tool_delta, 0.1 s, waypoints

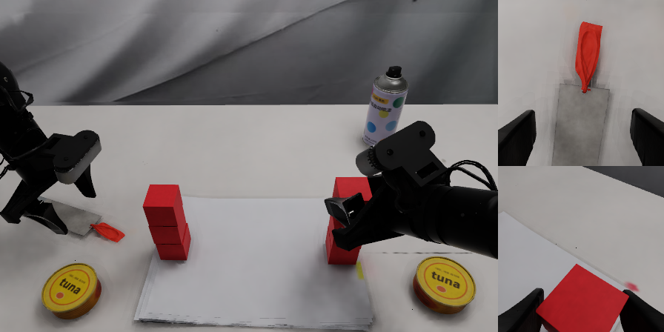R 116 359 318, -45 56 69, 83 -1 55, 54. L -299 442 385, 19 98 -5, -27 1 -96, 71. Camera 488, -3 69 73, 100 4 0

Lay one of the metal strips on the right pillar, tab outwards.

R486499506499498502459 L499499524502499499501
